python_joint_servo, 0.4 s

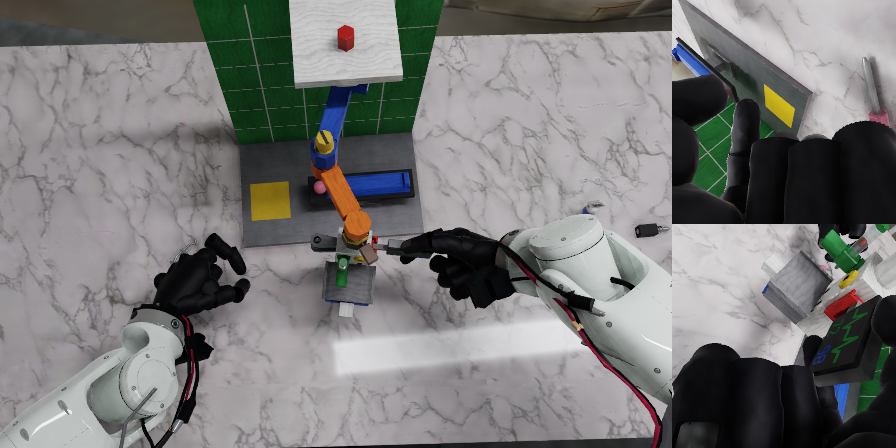R joints -46 -24 25 -106 82 48 -3, 400 -127 198, 17 99 -4, -4 5 100, 40, tips -23 -127 201, -9 -176 195, -30 -137 94, -13 -136 82, 2 -128 80. L joints 82 -37 -35 -107 -14 21 27, 401 108 99, 13 -93 -34, 82 29 -49, 14, tips -27 156 181, -18 166 176, -29 139 86, -18 136 76, 1 130 70. Camera 165 -24 1124, 29 0 -96, -2 -100 0
right.servo_j([-0.800, -0.427, 0.428, -1.858, 1.440, 0.840, -0.051])
right.gripper.move(0.040)
right.move_thumb(-0.023, -0.127, 0.201)
right.move_index(-0.009, -0.176, 0.195)
right.move_middle(-0.030, -0.137, 0.094)
right.move_ring(-0.013, -0.136, 0.082)
right.move_little(0.002, -0.128, 0.080)
left.servo_j([1.429, -0.643, -0.615, -1.871, -0.242, 0.366, 0.463])
left.gripper.move(0.014)
left.move_thumb(-0.027, 0.156, 0.181)
left.move_index(-0.018, 0.166, 0.176)
left.move_middle(-0.029, 0.139, 0.086)
left.move_ring(-0.018, 0.136, 0.076)
left.move_little(0.001, 0.130, 0.070)

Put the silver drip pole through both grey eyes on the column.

right.servo_j([-0.526, -0.599, 0.236, -1.550, 1.007, 0.860, 0.518])
right.gripper.move(0.000)
right.move_thumb(-0.023, -0.128, 0.201)
right.move_index(-0.010, -0.176, 0.195)
left.servo_j([1.320, -0.570, -0.541, -1.763, -0.013, 0.183, 0.336])
left.gripper.move(0.024)
left.move_thumb(-0.029, 0.154, 0.183)
left.move_index(-0.019, 0.169, 0.178)
